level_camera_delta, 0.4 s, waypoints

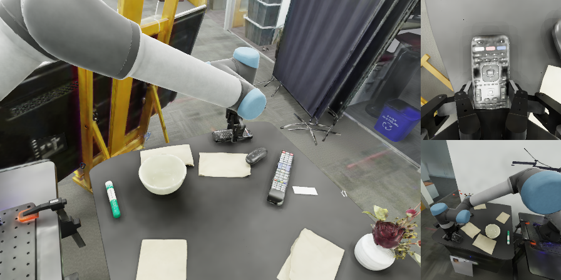R 126 587 716, -1 100 0, 25 0 -97, 49. Camera 613, 5 66 75, 100 -8 0

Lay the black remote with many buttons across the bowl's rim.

R494436493501500499460
